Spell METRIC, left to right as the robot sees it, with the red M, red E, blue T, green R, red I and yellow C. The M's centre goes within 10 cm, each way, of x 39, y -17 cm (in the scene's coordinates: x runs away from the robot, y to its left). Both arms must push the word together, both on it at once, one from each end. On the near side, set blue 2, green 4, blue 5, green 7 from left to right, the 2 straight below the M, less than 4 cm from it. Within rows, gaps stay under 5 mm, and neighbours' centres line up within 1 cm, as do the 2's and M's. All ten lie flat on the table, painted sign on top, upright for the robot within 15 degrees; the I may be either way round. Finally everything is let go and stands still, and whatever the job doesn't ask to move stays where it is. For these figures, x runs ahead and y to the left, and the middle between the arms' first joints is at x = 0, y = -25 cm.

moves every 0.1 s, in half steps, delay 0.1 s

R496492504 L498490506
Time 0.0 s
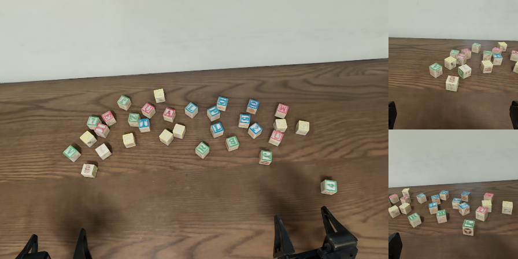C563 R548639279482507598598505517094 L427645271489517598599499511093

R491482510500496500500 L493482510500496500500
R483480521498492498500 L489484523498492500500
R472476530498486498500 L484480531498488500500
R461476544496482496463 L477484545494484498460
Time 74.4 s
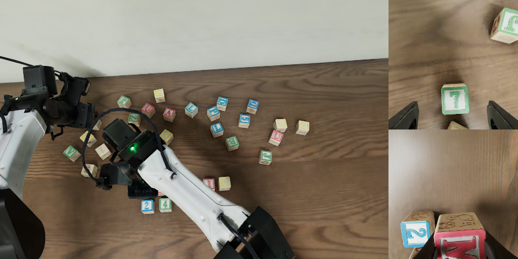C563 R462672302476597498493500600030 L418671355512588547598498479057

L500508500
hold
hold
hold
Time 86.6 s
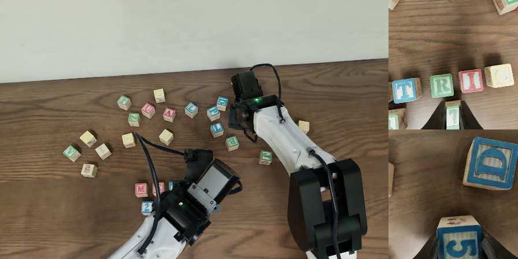C563 R534683354507591540599499486030 L497663302508586551599498489012

R497426518512500503490 L450484541504584506500
R497408518512500503490 L452484533504590502500
R495390516512498503490 L451484523506592500500
R493376514514498503490 L455482521506594496500
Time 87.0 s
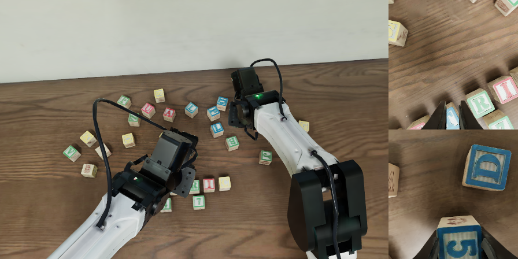C563 R534679354507592539599499486030 L486662312523586545590500456012

R467388490510480505490 L450486507506594494500
R440400468508460504490 L448490501508594492500
R397406442510428505490 L441500489511594491500
R362412420512402505490 L435504478511594489500
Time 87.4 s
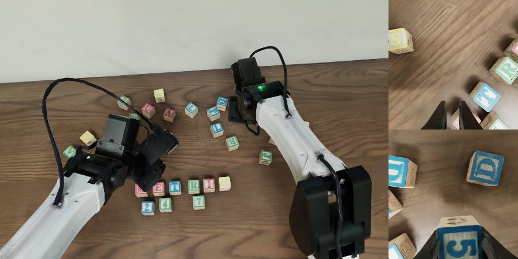C563 R531671352503592538600499494030 L474662312539587531565497424012

R348428393512384505490 L430502470513592485500
R353440377510374505490 L426498472519590483500
R370452358510370503490 L437502474521578483500
R380458351512370505490 L447506481523566485500
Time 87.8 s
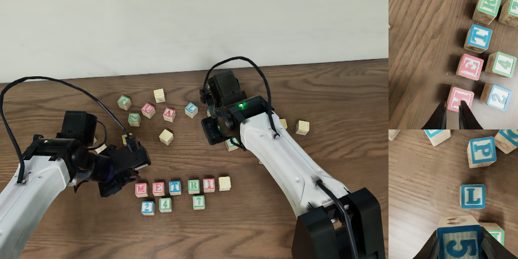C563 R509666336481592533589502546030 L459665305551585509530492405012

R397468334510368505490 L471526482517548487500
R410476324508368506490 L487546485513532489500
R432490328508374508490 L499560488507518488500
R447502335509380511490 L503572484499508490500
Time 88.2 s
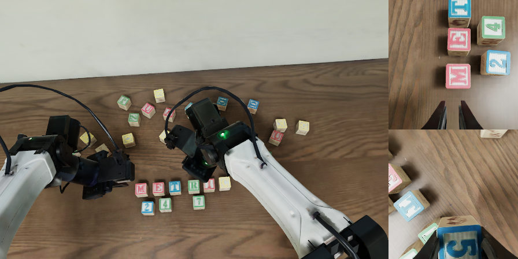C563 R493666311465593513544504590030 L453669303555583503507499400012

R465516378509406511490 L501572486494502492500
R475524416509430511490 L501566486492500492500
R488514463511458511490 L501548490494498494500
R499510484510476507490 L498534492494496498500
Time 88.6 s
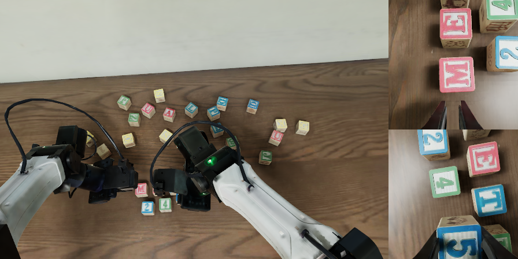C563 R488672294461592497502505600030 L453680302556583502503500400012

R501502490506486504490 L498520492494496498500
R503500488504492504490 L499516490492496498500
R503500488502494504490 L499514488492496498500
R503500486502494504490 L499514488492496498500
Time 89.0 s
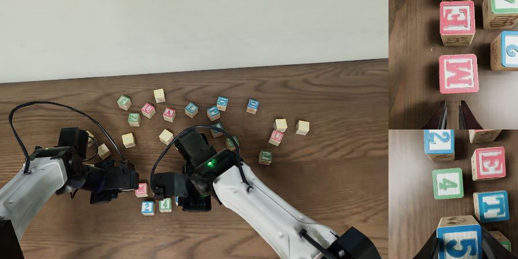C563 R488673294460592497496502600030 L453681303556583503503501400012

R503498488502494504490 L499514488492496498500
R503498486500494504490 L499514488492496498500
R503496488 L499514488492496498500
R501496488 L498512492494496498500
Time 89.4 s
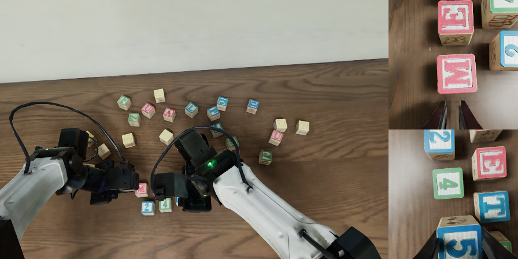C563 R488673294460592497496501600030 L453682302556583502503500400012

R501496486 L498508496496498498500
R501496486
R501496486
R503496488
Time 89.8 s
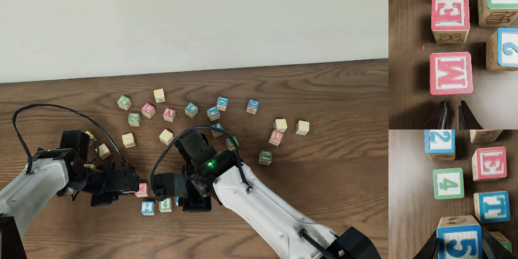C563 R488673294460592497495501600030 L453683301556583500504498400012

R503496488
R501496488
R501496488
R503496490
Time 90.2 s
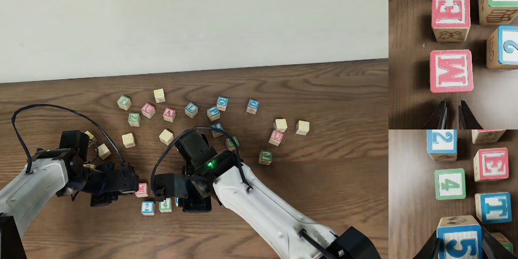C563 R487673294459591496495502600030 L453683301556583500504498400012

R503496490 L502496500
R503496490 L502498500
R505526482498496500490 L502498502
R506554474496496500490
R507568474494496500490
R506572474494496498490 L502496502
R503552478 L502496502
